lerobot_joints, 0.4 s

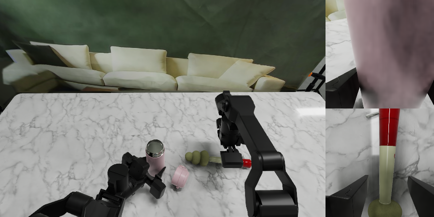R joints 1 133 123 -81 9 95, 446 -245 84, -2 -16 -99, -100 8 1, 46. L joints -19 119 38 64 22 6, 420 11 46, 72 -64 -26, -66 -75 0, 61. Camera 83 -12 707, 68 0 -73, 0 -100 0
{"right_j1.pos": 0.7, "right_j2.pos": 132.7, "right_j3.pos": 122.7, "right_j4.pos": -81.1, "right_j5.pos": 9.3, "right_j6.pos": 95.5, "right_grip.pos": 53, "left_j1.pos": -18.7, "left_j2.pos": 118.8, "left_j3.pos": 38.4, "left_j4.pos": 64.2, "left_j5.pos": 22.0, "left_j6.pos": 6.4, "left_grip.pos": 71}

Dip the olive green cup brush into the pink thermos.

{"right_j1.pos": 0.4, "right_j2.pos": 132.9, "right_j3.pos": 122.7, "right_j4.pos": -81.1, "right_j5.pos": 9.7, "right_j6.pos": 97.2, "right_grip.pos": 54, "left_j1.pos": -18.7, "left_j2.pos": 118.8, "left_j3.pos": 38.4, "left_j4.pos": 64.2, "left_j5.pos": 22.0, "left_j6.pos": 6.4, "left_grip.pos": 54}
